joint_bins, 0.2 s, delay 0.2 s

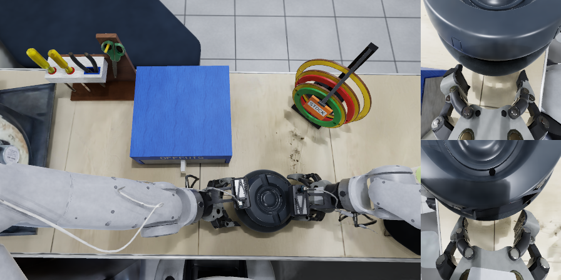R joints -114 52 86 -125 -25 -25 -15, 280 -185 45, -1 60 -80, 100 1 0, 106. L joints -37 -68 56 -129 -5 8 7, 265 -29 46, 10 -70 -70, -99 -14 0, 105. Camera 240 37 753, 28 0 -96, 1 -100 0

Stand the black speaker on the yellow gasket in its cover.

146 127 116 130 121 114 121 221 112 142 136 118 132 119 126 220
